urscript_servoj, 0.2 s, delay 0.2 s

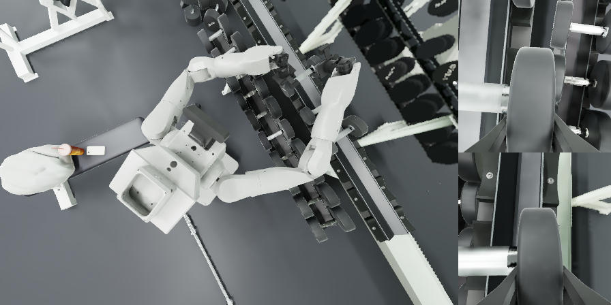R joints -90 -42 73 68 -21 -34 62, 822 -200 964, 47 43 -77, 88 -32 36, 34. L joints 75 19 -59 -84 -11 37 80, 667 -120 899, 24 -46 -86, -89 26 -38, 35. Torso joints -591. Base. Camera 57 -141 1708, 10 4 -99, 62 -78 4
servoj([-1.5692, -0.7307, 1.2741, 1.1837, -0.3732, -0.5994, 1.0862]) # right
rq_move(158) # right
servoj([1.3040, 0.3231, -1.0350, -1.4707, -0.1912, 0.6523, 1.4023]) # left
rq_move(155) # left
set_torso([-0.591])
set_base([0.000, 0.000, 0.0000])

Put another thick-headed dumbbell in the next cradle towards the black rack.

servoj([-1.5698, -0.7308, 1.2736, 1.1838, -0.3732, -0.6005, 1.0836]) # right
rq_move(255) # right
servoj([1.3040, 0.3231, -1.0344, -1.4711, -0.1931, 0.6556, 1.3992]) # left
rq_move(255) # left
set_base([0.020, -0.007, 0.0007])
